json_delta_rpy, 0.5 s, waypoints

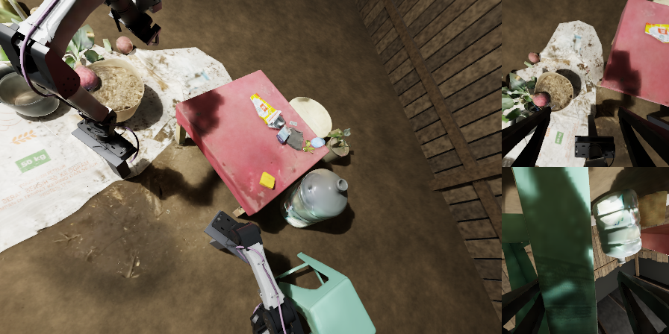R -38 -661 220, 92 -32 -20, 37 90 23, 88. L 277 352 682, 48 1 -88, 0 -100 -1, 90. Camera -200 -163 1264, 48 -4 -88, 52 -79 32

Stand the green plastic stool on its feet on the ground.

{"right": {"position": {"x": -51.7, "y": 5.1, "z": 20.3}, "rotation": {"roll": -4.0, "pitch": -0.4, "yaw": -9.2}, "grip": 1.00}, "left": {"position": {"x": -0.1, "y": 0.0, "z": 0.0}}}
